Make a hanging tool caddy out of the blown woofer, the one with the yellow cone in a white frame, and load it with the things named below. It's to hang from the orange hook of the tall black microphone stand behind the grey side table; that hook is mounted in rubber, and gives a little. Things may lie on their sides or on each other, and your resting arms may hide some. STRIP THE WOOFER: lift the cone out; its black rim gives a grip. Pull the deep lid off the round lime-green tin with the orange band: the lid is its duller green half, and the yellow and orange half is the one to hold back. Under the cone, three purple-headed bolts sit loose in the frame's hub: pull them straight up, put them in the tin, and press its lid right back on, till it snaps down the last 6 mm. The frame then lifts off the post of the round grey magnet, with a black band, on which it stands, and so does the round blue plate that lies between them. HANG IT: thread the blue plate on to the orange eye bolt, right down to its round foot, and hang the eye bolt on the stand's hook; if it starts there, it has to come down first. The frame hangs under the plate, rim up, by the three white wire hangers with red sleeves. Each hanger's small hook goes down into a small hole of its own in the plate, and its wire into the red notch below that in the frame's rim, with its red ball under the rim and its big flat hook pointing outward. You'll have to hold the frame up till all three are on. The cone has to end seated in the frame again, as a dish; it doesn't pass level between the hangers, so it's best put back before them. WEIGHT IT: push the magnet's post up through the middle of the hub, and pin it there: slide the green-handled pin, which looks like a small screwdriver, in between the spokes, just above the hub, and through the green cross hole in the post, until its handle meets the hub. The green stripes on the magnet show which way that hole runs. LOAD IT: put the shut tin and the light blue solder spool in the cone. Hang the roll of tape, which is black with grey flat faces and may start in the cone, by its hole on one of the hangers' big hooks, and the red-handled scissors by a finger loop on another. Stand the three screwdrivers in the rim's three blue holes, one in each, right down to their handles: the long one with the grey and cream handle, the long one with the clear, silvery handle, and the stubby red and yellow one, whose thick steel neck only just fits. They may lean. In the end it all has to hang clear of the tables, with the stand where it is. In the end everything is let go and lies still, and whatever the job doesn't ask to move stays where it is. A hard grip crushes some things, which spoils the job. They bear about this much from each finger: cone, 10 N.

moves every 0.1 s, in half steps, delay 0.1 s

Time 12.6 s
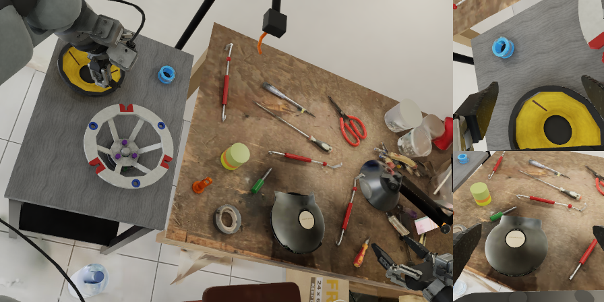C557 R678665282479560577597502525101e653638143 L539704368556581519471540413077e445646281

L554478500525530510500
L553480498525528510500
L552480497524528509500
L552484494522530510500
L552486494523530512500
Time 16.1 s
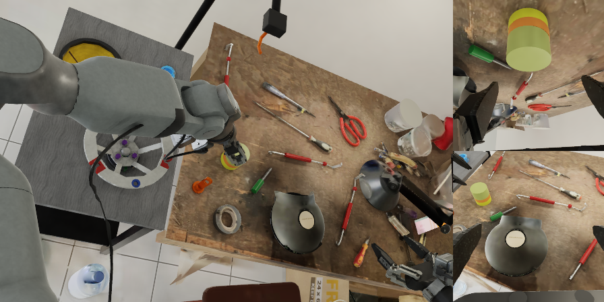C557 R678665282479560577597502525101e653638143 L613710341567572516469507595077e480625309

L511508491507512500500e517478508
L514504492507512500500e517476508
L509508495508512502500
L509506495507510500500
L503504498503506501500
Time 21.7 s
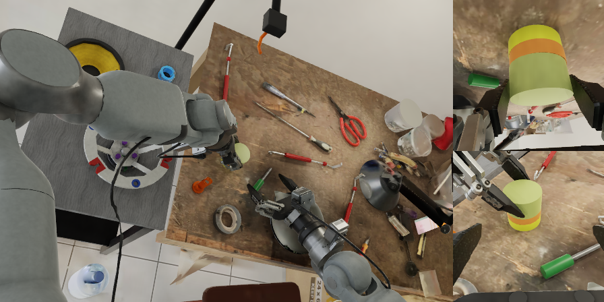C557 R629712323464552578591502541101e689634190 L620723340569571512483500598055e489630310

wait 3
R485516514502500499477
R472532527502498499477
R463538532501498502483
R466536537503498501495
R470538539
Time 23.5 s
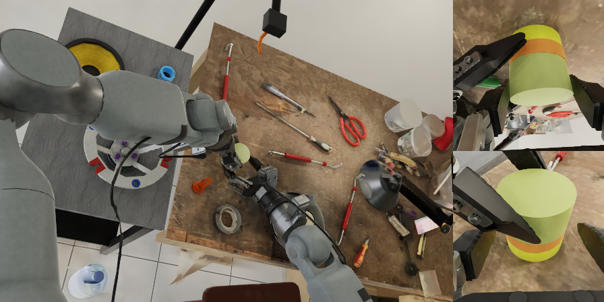C557 R618728340464550578591501542078e677664198 L620723340569571512483500598055e489630310

R494508506
R494508506
R494508506
R494508506
R494506506
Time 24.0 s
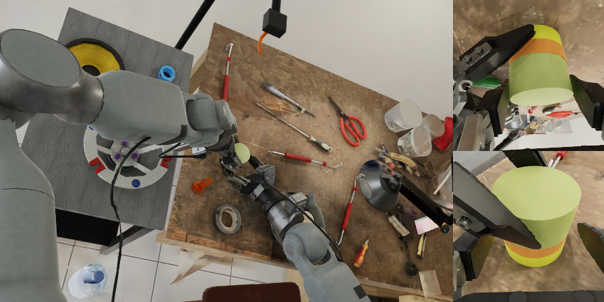C557 R617730341464550578591500542078e675666200 L620723340569571512483500598055e489630310

R497504502500498500460
R497502499500498500460
R499502498500500500460
R500500500500500500460
R501500502500500500460
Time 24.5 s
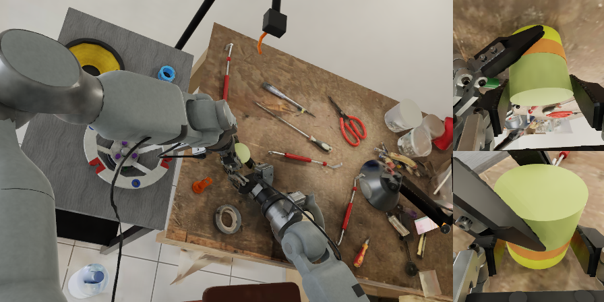C557 R617731342463550578590501543056e675667200 L620723340570571512483500598055e489630310

R501500502500500500460
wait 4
L499492498
L499482498
L500476500
R505502501 L504470500
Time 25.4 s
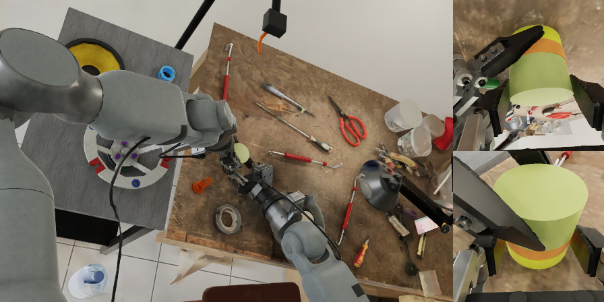C557 R616731341462550578590501543056e675667200 L619723340569572512482500598055e489630310

R508502502 L507464500
R510506501 L509460499
R512510500 L512456500
R515512498 L514454496
R512506500 L511450498
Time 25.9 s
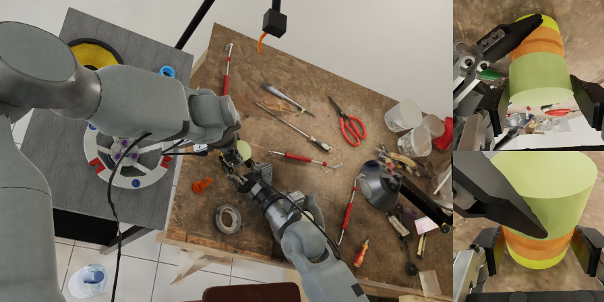C557 R616730342462550578590501543056e675667201 L619718340568572512482500598055e487627310

R504500500 L504452500
L505464501
L506476510
L503486510
L502486508
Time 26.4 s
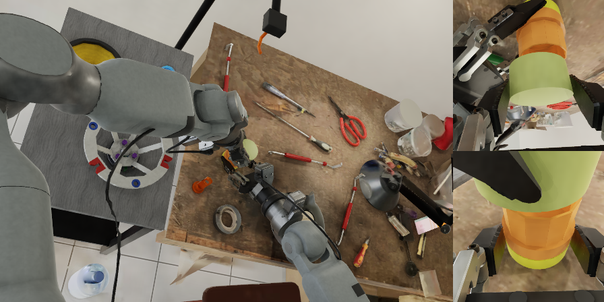C557 R617731342463550578591501543056e675667201 L619713339569572511483501599055e486625310

L502486508
L503486510
L503486510
L503486510
L503486510
L503486510
L503486510
L502490508
L502494503
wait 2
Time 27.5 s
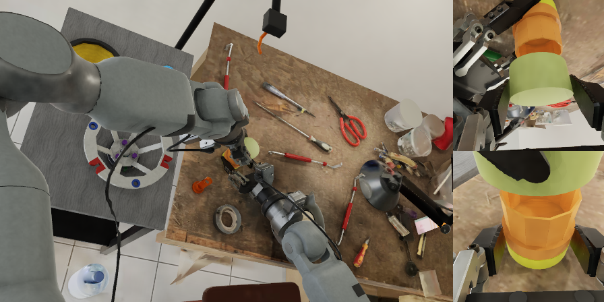C557 R617731342463550578591501543056e675667200 L620711339569571512483501599055e486624310

hold
R500500500500500500523
R500500500500500500523
R500500500500500500520
R500500500500500500506
hold
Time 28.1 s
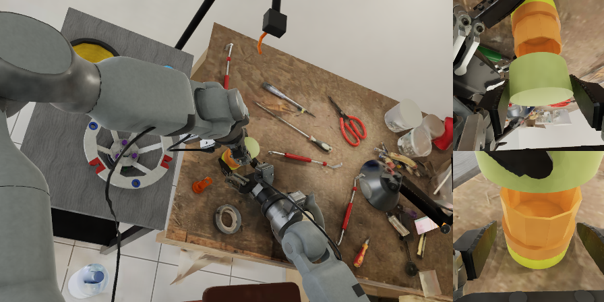C557 R617731342463550578591501543077e675666200 L620711340569571512483501598055e486624310

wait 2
R507488484
R514474468
R518466464
R515464463
R515464463
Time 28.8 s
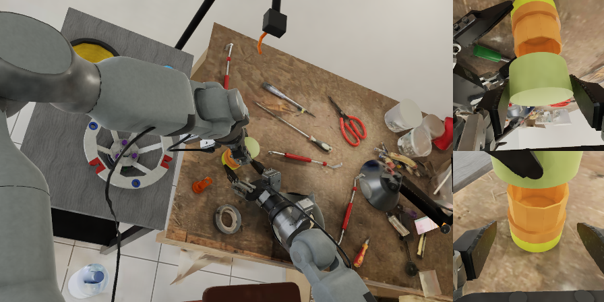C557 R620726336463551578591501543077e679660196 L620711340569571512483501598055e486624310

R517464462
R510478478
R500494493
hold
hold
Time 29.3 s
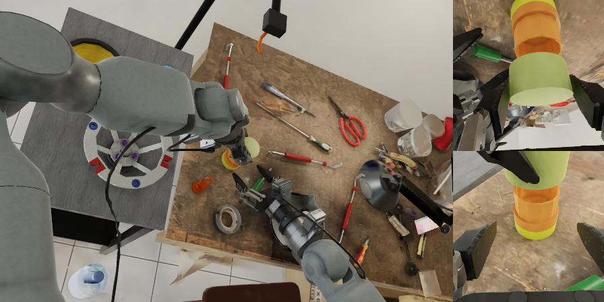C557 R622721330463551578590501543077e683651192 L620711340569571512483501598055e485623310

hold
L475494539499494503490e488484500
L405466633500476507490e460446496
L322420735502454508490e429404487
L367434674505466504490e448430487
L355406670505466501490e448428480
L336382661500462496490e443420472
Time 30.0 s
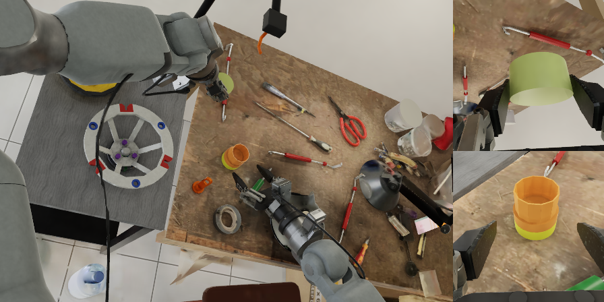C557 R622721330463551578590501543077e683651192 L594698373563573527460501592055e475610308

L366400642508468498490e453442477
L425438574503484498490e477468486
L480486512e495490496
L483490518
hold
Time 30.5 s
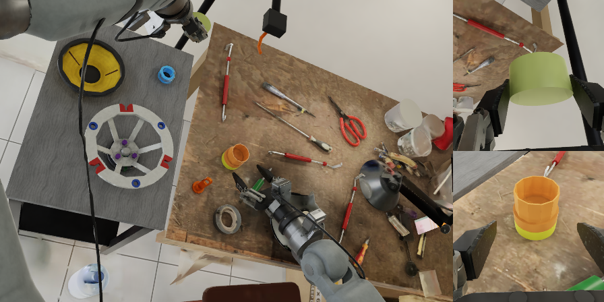C557 R622721330463551578590501543077e683651192 L571681396559571539444501583055e468599304

L501504497
L501504497
L501504497
L499504498
L499504498
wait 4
R490456506499508498460
R477414512495514496460
R443404518494516509460
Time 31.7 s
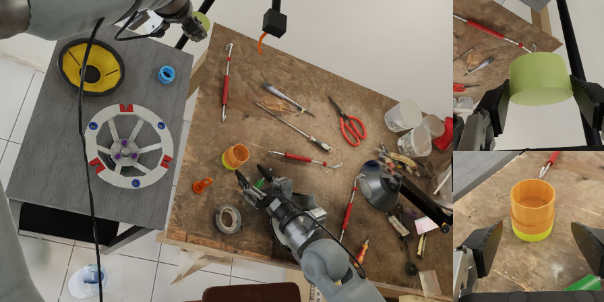C557 R622717331468553578593500538057e682652192 L571681396559571539444501583055e467599304

R426422524495520522478
R421450520491520524489
R423464516488516523500
R442474512492510517500e479540539
R443482511488508514500e486532553
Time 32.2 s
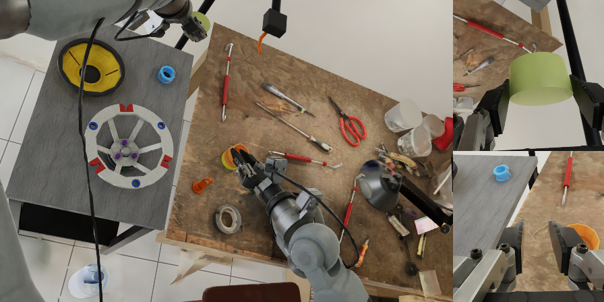C557 R606704335472556578596519521026e674667197 L571681396559571539444501583055e467600304

R435490512482510513500
R432484511485508514500
R432484511484502508500e472532578
R432490511479500501500e477522601
R426488512481498500500
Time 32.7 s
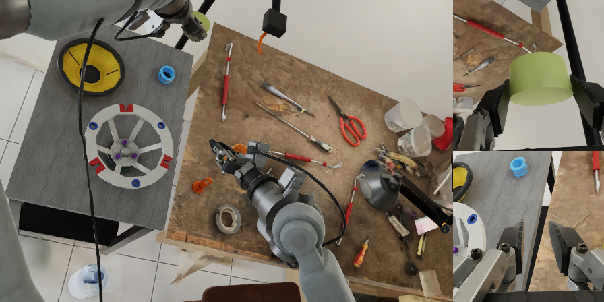C557 R591702337472566570595530509026e666677212 L571681396559571539444501583055e467600304

R451490509489498502500
R455492506490496495500e488496577
R444500504484492486500e482488609
R429490510484488486500
R430494508485486483500
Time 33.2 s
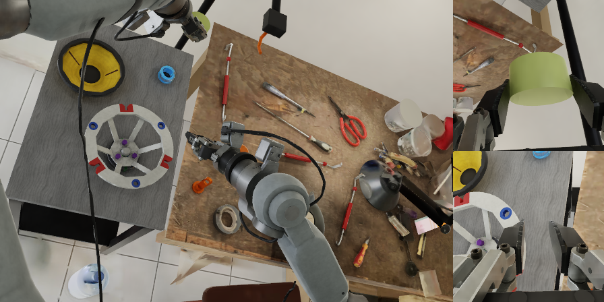C557 R576701338474577559596527508026e658680235 L571681396559571539444501583055e467600304

R430496505486484478500e461468620
R447496504491488482500e479460597
R449502505491490482500
R444514501488488480500
R443510502489488481500
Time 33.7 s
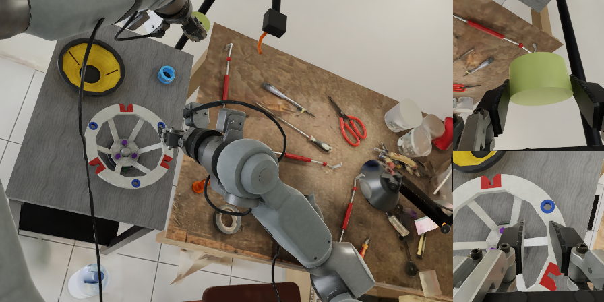C557 R559702337481587546598513517026e649672261 L571681396559571539444501583055e467600304

R466514506491496485500e488410587
R475518506493498488500e481438561
R482518504494500490500
R482516501494500494500
R485512502495500496500
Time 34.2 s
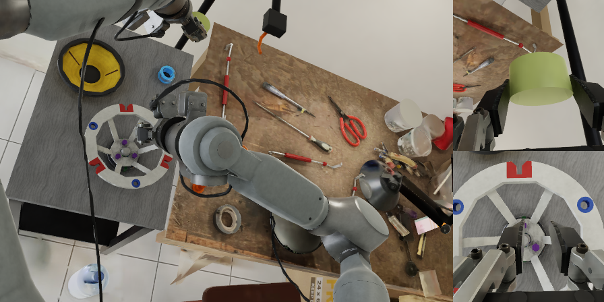C557 R550706337488592538598504520026e644656279 L571681396559571539444501583055e467600304

R489512502495500496500e494452532
R492508502495500496500e498444532
R500504507
R496506505498500497500
R493508500e495458522
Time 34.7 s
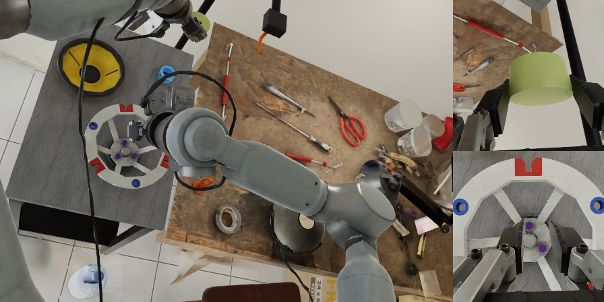C557 R547708337491593534598502520026e641648285 L571681396559571539444501583055e467600304

R493506500496502498500e497444525
R500502507
R499500505
Re503486505
Re505486504
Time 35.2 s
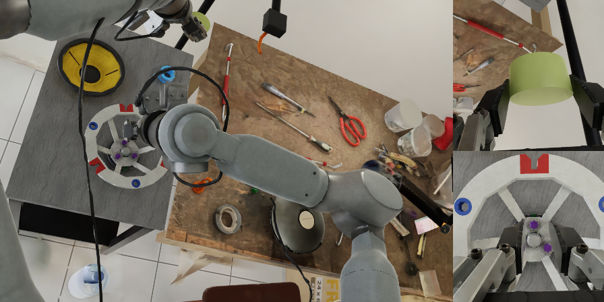C557 R545709337492594532598501519026e640642289 L571681396559571539444501583055e467600304

R502500503
hold
hold
R501524502
R500546500500498500500
R502540496e503480505
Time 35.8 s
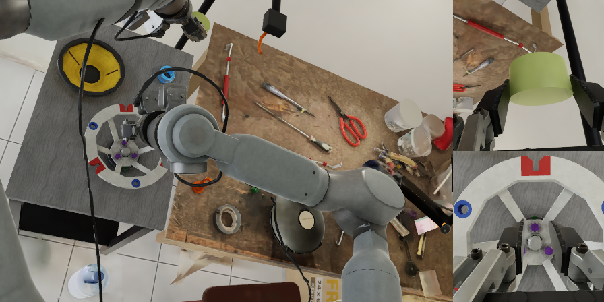C557 R545711337492594533598501520026e640640289 L571681396559571539444501583055e467600304

R502534496e502470511
R507526508
R504526500
R499522498
R497520499e497484507
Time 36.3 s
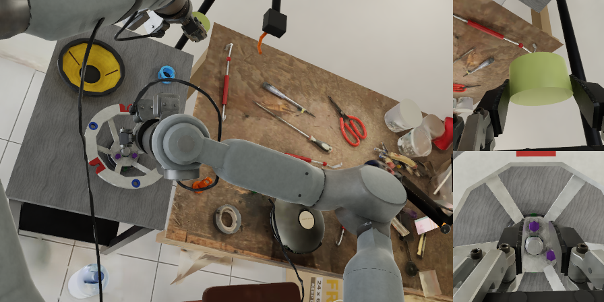C557 R545719337492594533598501520026e640639290 L571681396559571539444501583055e467600304

R500520500e498480508
R505510504
R501508502
R500508500
R500510500
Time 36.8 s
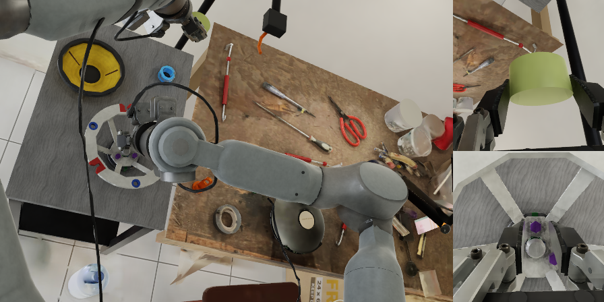C557 R545723337492594533598501520026e639637291 L571681396559571539444501583055e467600304

R500512500e499488503
R500512500e499488505
R501508502
R501504502500500500474
R500500500501500502474
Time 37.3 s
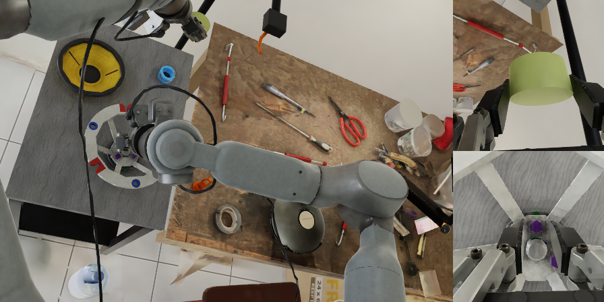C557 R545725337492594532598501520021e639636291 L571681396559571539444501583055e467600304

R500500500500500500485
R500500500500500500491
R500500500500500500490
R500500500500500500490
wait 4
R500486500
R500470500
R499442503
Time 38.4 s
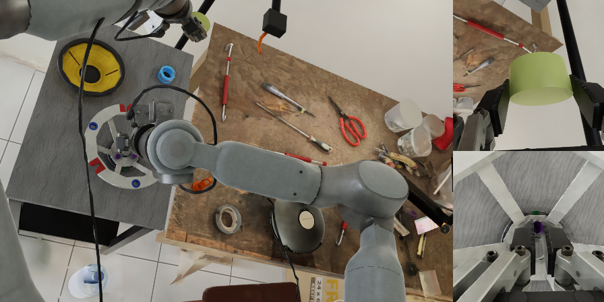C557 R545724336492594532598501520010e639635291 L571681396559571539444501583055e467600304

R499422503
R506406506
R514398503504502502490e524430502
R544406506509508504490e549430489
R570416507512510504490
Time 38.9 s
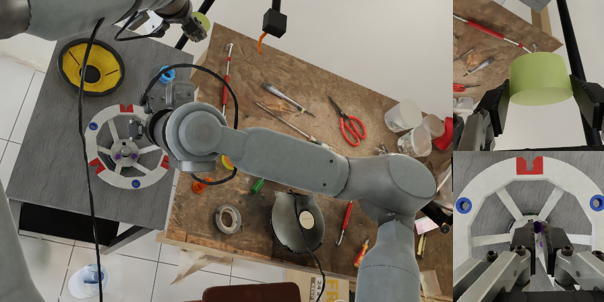C557 R548704337492594533598502518010e643624291 L571681396559571539444501583055e467600304

R578450502510512501490
R569468502509512499490
R563482499506510499490e544462473
R569494505502514499490e542462472
R572504507499516498490
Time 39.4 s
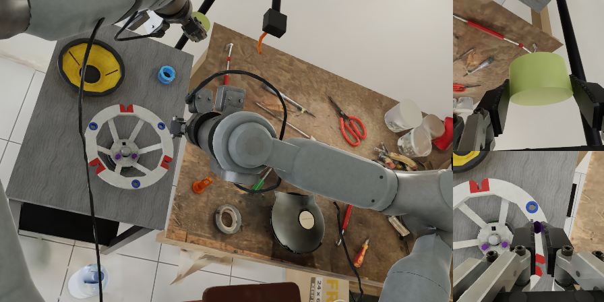C557 R566693338495591541600502507010e658616284 L571681396559571539444501583055e467600304

R571510506497518499490
R570514504497520502490
R572520503497522502490
R571524501494522501490e528492473
R568524501494522501490e525490475
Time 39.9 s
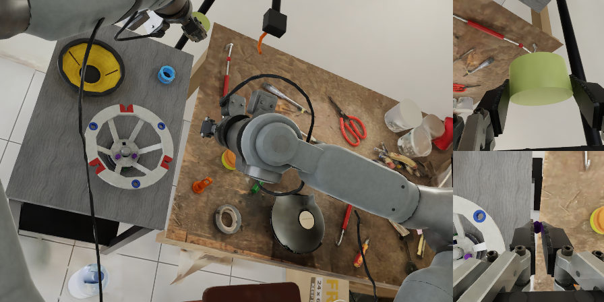C557 R584697339502592538599502490010e667614277 L571681396559571539444501583055e467600304

R572520507497524499490
R570522504497524502490
R571522501497522502490
R572522503497522499490
R564522501497522499490
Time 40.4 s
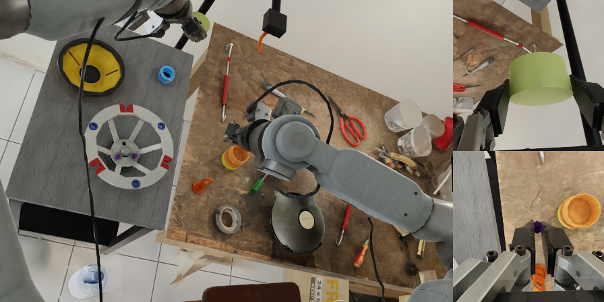C557 R602702340508593535595503470010e674614270 L571681396559571539444501583055e467600304

R542516500498514501490
R534516498498510501490
R531516500499510498490
R531518500499512498490
R525514499499510498490
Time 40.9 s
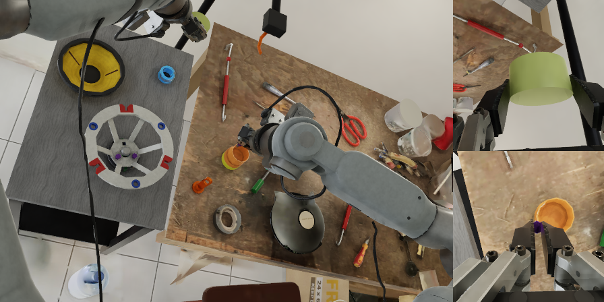C557 R612706340512594532591502459010e677615266 L571681396559571539444501583055e467600304

R522512498499506498490
R519510500500504500490
R516508500498506501490
R512508500e500490500
R510506501e498488501
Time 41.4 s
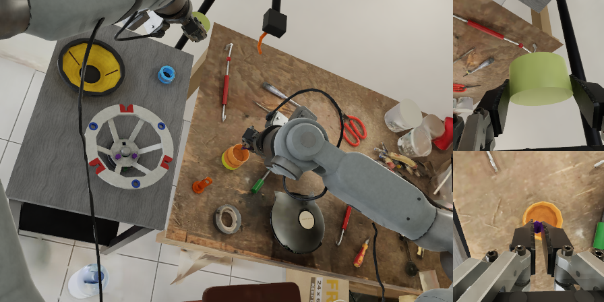C557 R617709340514594531589502454010e677616265 L571681396559571539444501583055e467600304

R511504503502504499490
R510504501
R509504499
R506504499
hold
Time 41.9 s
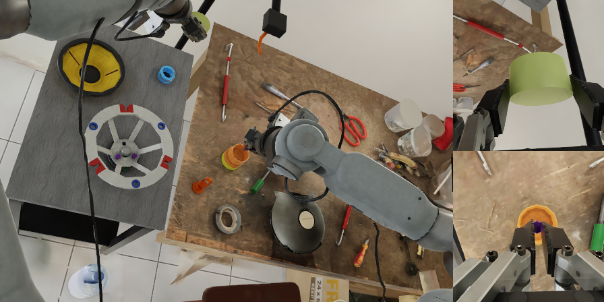C557 R619709340515594531588502452010e678615265 L571681396559571539444501583055e467600304

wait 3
R507516508
R511530514
R512540509
R505538504
R500538500
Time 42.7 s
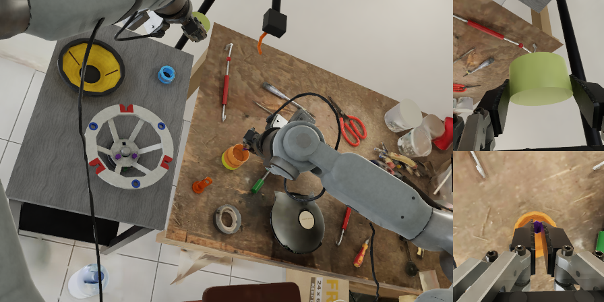C557 R621715342515594531588502452010e677617265 L571681396559571539444501583055e467600304

R500536500
R499522498497500499514
R500508500497500499509
R499500503500500500507
hold
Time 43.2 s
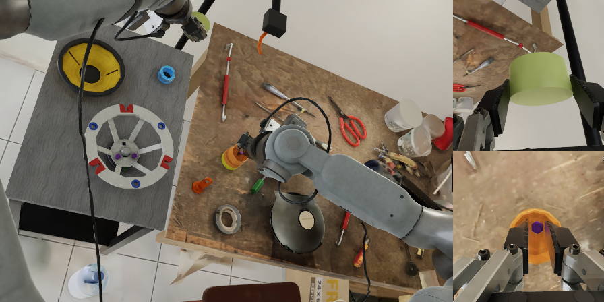C557 R621721341515594530588501452018e676619266 L571681396559571539444501583055e467600304

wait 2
R498468501
R498438501
R497450507
R498482504e502504496
Re501510497
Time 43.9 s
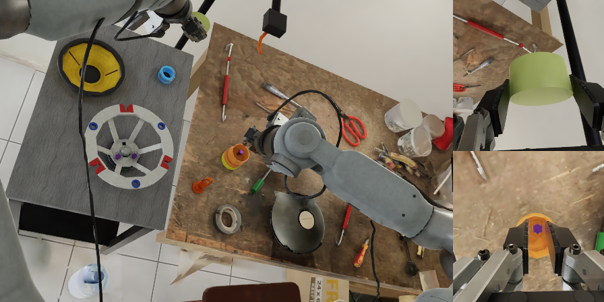C557 R621713342515594531588502452018e677616265 L571681396559571539444501583055e467600304

hold
hold
hold
R471490499501484502507
R441480496502470503507
R456482497502480503505
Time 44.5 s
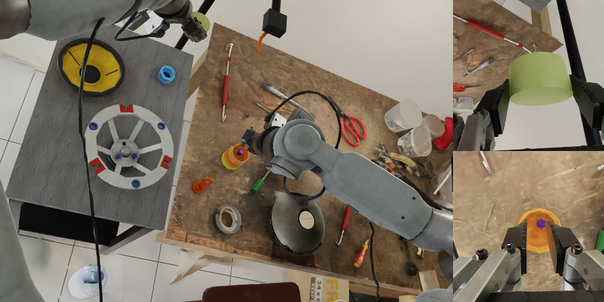C557 R617713341512594531591502459022e677617265 L571681396559571539444501583055e467600304

R456482497502478503500
R441478496502468503500
R457482498502478503500
R455480499504480502500
R441476496504470502500
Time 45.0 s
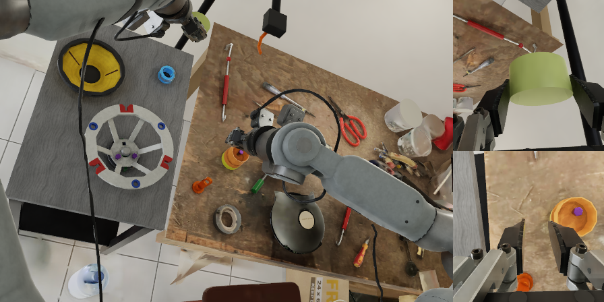C557 R605708340503594534598505479025e677616265 L571681396559571539444501583055e467600304

R450482495502478503500
R454482498502478503500e498508501
R440476494505470504500e498510504
R452482494503480505500
R453482491502478503500
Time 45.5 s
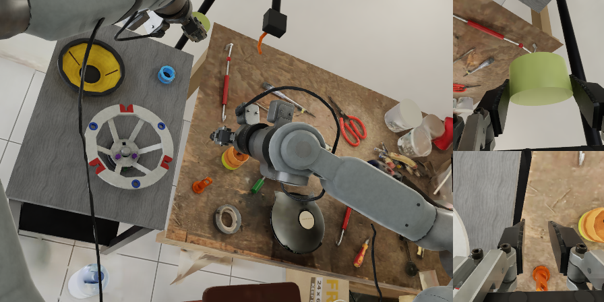C557 R592703339492593537600508502025e676615267 L571681396559571539444501583055e467600304

R439476493502470503500
R453480496502478503500
R453482496504478502500
R440480490504470502500
R453484491503478501500
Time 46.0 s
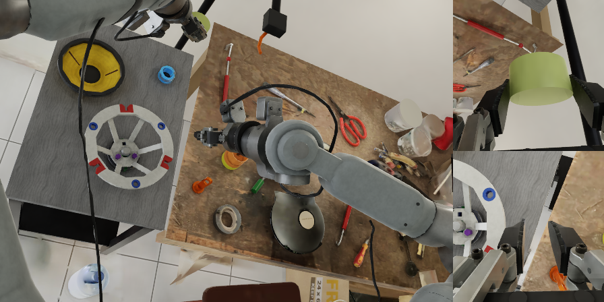C557 R580699337482592535597510524025e674614269 L571681396559571539444501583055e467600304

R455490492502478499500
R441494487502468499500e474472527
R432502485502464496500e464466536
R442510489502464492500
R444522485502466492500
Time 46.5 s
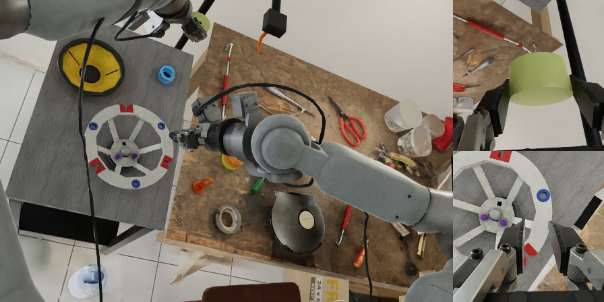C557 R564698334474592531586508550025e668610275 L571681396559571539444501583055e467600304

R455526488500472493500e456472536
R468526486499480494500e459460529
R485522498500486493500
R486522497500488496500
R485522495498490497500e469470519
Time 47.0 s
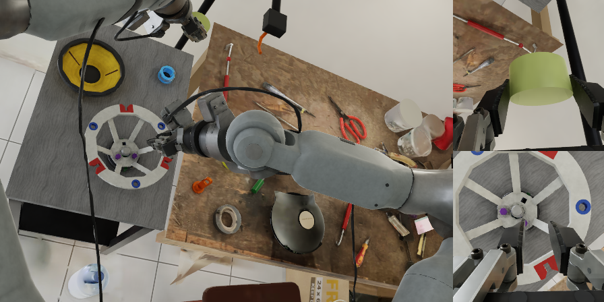C557 R555703331473593526574503567025e659605283 L571681396559571539444501583055e467600304

R487518494498492497500e465456519
R496512500501492495500
R497510502501494497500
R495510499e473464509
R495510499499496498500e465452512
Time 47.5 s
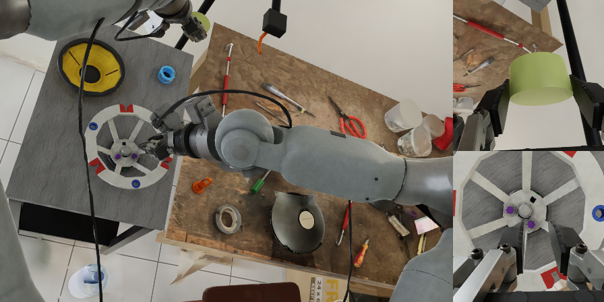C557 R551707329473594523569503572025e653600286 L571681396559571539444501583055e467600304

R501508502500494496500
R499508503
R497506499501498497500e469464507
R497504499e473464505
R503500505
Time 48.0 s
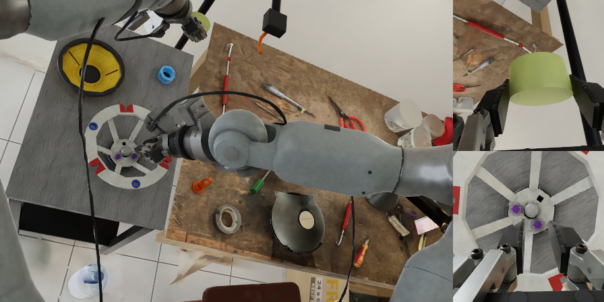C557 R550709328474594521567502574025e647592288 L571681396559571539444501583055e467600304

R502500503
R501500502
hold
R501526502
R503546501
R505540497
